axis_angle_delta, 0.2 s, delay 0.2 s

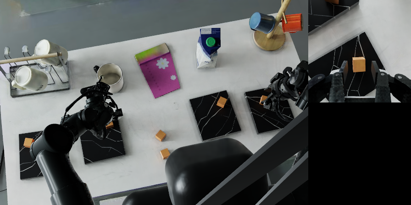R 429 -401 73, 22 13 -97, 88 -46 14, 46. L 437 198 75, 20 1 -98, 9 -100 1, 46. Camera -71 105 1452, 37 -6 -93, -17 -98 0

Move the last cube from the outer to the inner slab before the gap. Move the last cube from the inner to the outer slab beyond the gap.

right position: -0.3 -1.2 -0.2; rotation: -0.83 -0.33 0.45 1.5; gripper: 4.7
left position: 0.3 -1.2 0.0; rotation: 0.07 0.08 0.99 3.7; gripper: 4.7
